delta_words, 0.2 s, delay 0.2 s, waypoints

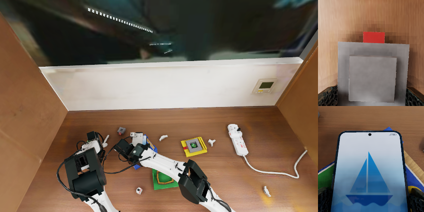R -135 788 433, 0 72 70, 100 -1 2, 76. L -394 865 372, -34 94 2, 7 0 100, 60. Camera 882, -2 72 69, 100 3 0

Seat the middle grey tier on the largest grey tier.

R left 2 up 33 away 2 tipaway 1 close 13 L left 5 up 24 away 10 tipleft 1 close 12
